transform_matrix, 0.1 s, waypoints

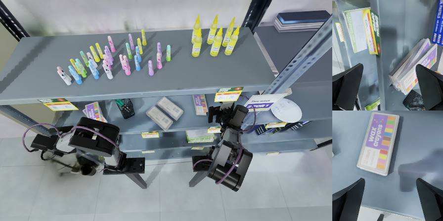R 271 -273 86, 89 22 -40, 23 -97 -2, 86. L 147 508 76, 57 44 -69, 77 0 64, 87. Camera -199 15 880, 52 -1 -85, -3 -100 -1
right matrix: 0.388 0.234 0.891 0.271 0.078 -0.972 0.221 -0.273 0.918 -0.016 -0.396 0.086; gripper: 0.086
left matrix: -0.283 0.769 0.573 0.147 0.896 0.000 0.443 0.508 0.341 0.640 -0.689 0.076; gripper: 0.087

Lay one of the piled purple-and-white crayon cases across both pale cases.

right matrix: 0.372 0.268 0.889 0.268 0.093 -0.963 0.251 -0.273 0.924 -0.010 -0.383 0.090; gripper: 0.087
left matrix: -0.101 0.761 0.641 0.168 0.804 -0.317 0.503 0.510 0.586 0.567 -0.580 0.085
